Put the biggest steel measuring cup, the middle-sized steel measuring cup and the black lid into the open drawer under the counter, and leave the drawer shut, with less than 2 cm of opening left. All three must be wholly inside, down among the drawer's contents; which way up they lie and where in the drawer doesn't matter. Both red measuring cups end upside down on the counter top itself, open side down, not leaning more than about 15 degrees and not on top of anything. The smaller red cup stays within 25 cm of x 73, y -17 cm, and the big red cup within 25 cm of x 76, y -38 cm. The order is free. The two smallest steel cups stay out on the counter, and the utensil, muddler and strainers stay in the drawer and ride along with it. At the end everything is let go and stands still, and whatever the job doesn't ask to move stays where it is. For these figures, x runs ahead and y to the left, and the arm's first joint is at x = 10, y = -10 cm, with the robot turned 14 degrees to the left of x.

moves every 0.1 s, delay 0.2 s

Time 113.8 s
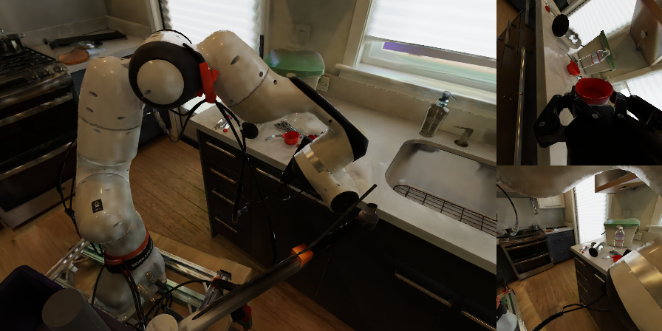C540 R555640442498524597543413523068e464546373

R499492498
R499494498
R499496498
R499498498
R500499498
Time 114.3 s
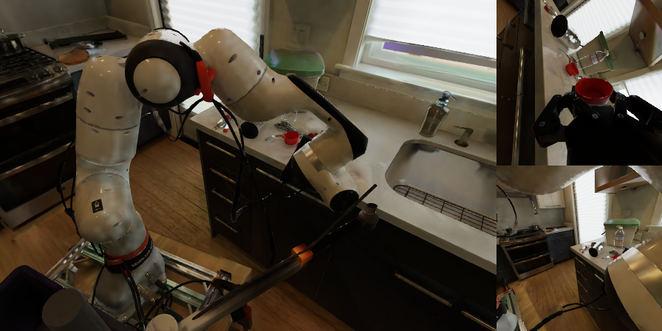C540 R554638441498524597542412522068e463546372

R500499499
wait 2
R505498496501501494490
R509497492501502487490
R516496485501504477490
R521494480501506469490
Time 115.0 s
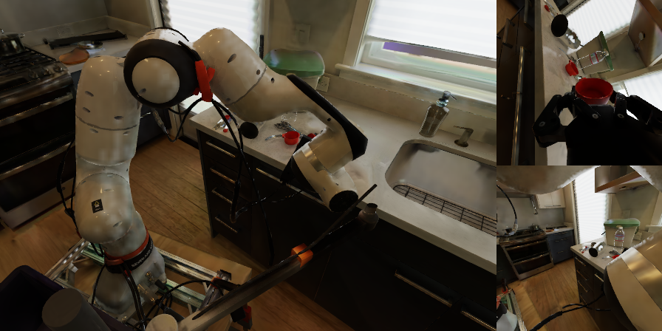C540 R555638441500523597538410521068e463545372

R528494473500508457490
R532494469498509448490
R534497469494510441490
R535500470490510439490
R533507477486509437490
